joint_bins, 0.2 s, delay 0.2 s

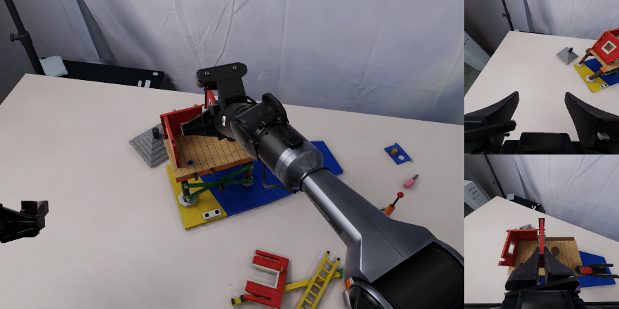R joints 40 114 -98 -10 31 16, 448 48 241, 65 40 -64, 49 -87 -4, 6. L joints 24 42 -31 -16 43 23, 211 346 215, 70 12 -70, 16 -99 -1, 87. Camera -16 -55 734, 60 10 -79, 16 -99 0

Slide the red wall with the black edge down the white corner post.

129 129 124 126 133 129 0 128 128 128 128 128 128 224
